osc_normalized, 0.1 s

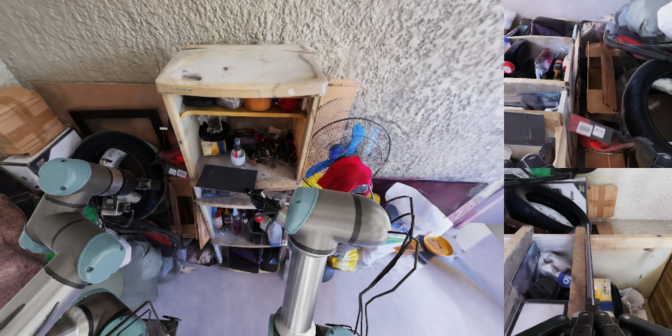R 505 -14 5, 61 79 0, 0 0 100, 1. L 399 330 156, 59 0 -81, 1 100 0, 87. Camera -41 -55 705, 70 3 -71, 4 -100 0

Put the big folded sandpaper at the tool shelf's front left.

[-0.037, -0.026, 0.001, 0.000, 0.000, 0.000, 0.05, 0.000, 0.000, 0.000, 0.000, 0.000, 0.000, -1.00]
